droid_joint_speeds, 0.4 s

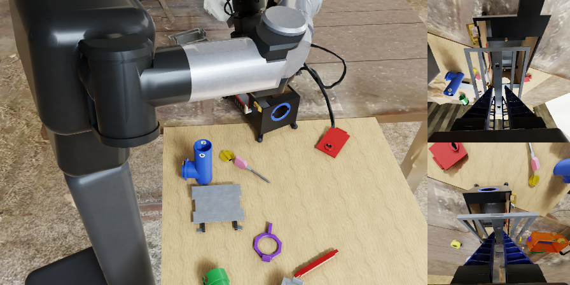R joints -92 -25 65 -61 -90 79 56, 444 47 200, 0 18 -98, -100 2 1, 18. L joints -72 48 -51 -77 92 80 -40, 446 83 189, -2 -34 -94, 100 -2 -1, 29. Camera -108 -718 895, 32 61 -73, 89 -46 0

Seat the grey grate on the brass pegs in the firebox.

[0.00, 0.00, 0.00, 0.00, 0.00, 0.00, 0.00, 1.00, 0.00, 0.00, 0.00, 0.00, 0.00, 0.00, 0.00, 0.73]
